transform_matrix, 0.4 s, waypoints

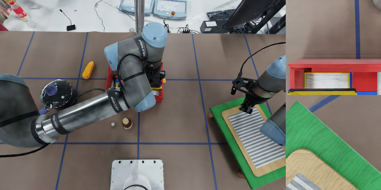R 367 -524 155, -13 -22 -97, 86 -51 0, 20. L 496 -60 175, 0 0 -100, 4 100 0, 43. Camera 188 -20 788, 36 -1 -93, 0 -100 1
right matrix: 0.495 0.859 -0.130 0.367 0.831 -0.512 -0.218 -0.524 -0.254 0.000 -0.967 0.155; gripper: 0.020
left matrix: -0.999 0.044 -0.001 0.496 0.044 0.999 0.001 -0.060 0.001 0.001 -1.000 0.175; gripper: 0.043

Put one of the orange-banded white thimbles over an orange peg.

right matrix: 0.495 0.859 -0.129 0.367 0.831 -0.512 -0.218 -0.524 -0.253 0.001 -0.967 0.155; gripper: 0.000
left matrix: -0.990 0.052 0.129 0.491 0.044 0.997 -0.066 -0.055 -0.132 -0.060 -0.989 0.126; gripper: 0.003
